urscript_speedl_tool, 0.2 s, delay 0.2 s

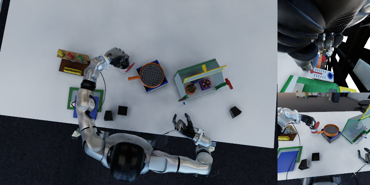R 198 1399 97, -10 -7 99, 99 -3 10, 38, tips -14 -71 135, -14 -122 132, 0 -81 80, 14 -82 76, 29 -85 72. L -68 1384 342, 41 86 -30, 56 3 83, 18, tips -5 77 132, -9 108 130, -1 80 80, 14 84 74, 31 84 74. Camera 1461, 0 99 15, 100 0 0

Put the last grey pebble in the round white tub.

speedl(in_tool([0.000, 0.000, 0.000, 0.00, 0.00, 0.00]), a=5) # right
rq_move(143) # right
set_thumb([0.000, 0.000, 0.000]) # right
set_index([0.000, 0.000, 0.000]) # right
set_middle([0.000, 0.000, 0.000]) # right
set_ring([0.000, 0.000, 0.000]) # right
set_little([0.000, 0.000, 0.000]) # right
speedl(in_tool([-0.001, 0.001, -0.001, -0.02, 0.00, -0.02]), a=5) # left
rq_move(170) # left
set_thumb([0.000, 0.000, 0.000]) # left
set_index([0.000, 0.000, 0.000]) # left
set_middle([0.000, 0.000, 0.000]) # left
set_ring([0.000, 0.000, 0.000]) # left
set_little([0.000, 0.000, 0.000]) # left
